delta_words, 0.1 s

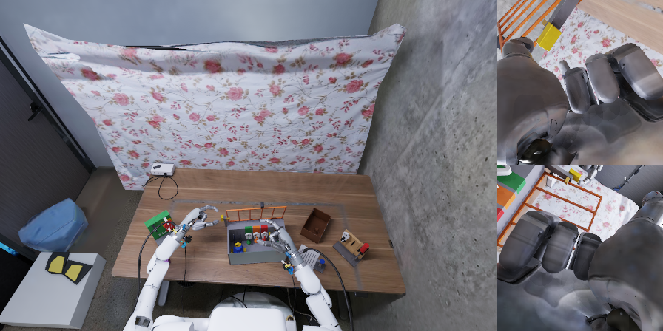R 35 1025 495, -98 1 17, -17 -14 -98, 90, tips -66 -111 234, -62 -217 233, -22 -137 133, -3 -139 130, 16 -145 125. L -172 1090 614, 94 35 6, -7 0 100, 44, tips -78 137 222, -79 192 222, -35 144 124, -15 144 123, 4 153 118. Camera 1332, -1 76 65, 100 2 0

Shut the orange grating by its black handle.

R left 4 up 15 away 23 ccw 1 open 2t500500500i500500500m500500500 L right 15 down 5 tipaway 0 open 1m500500500
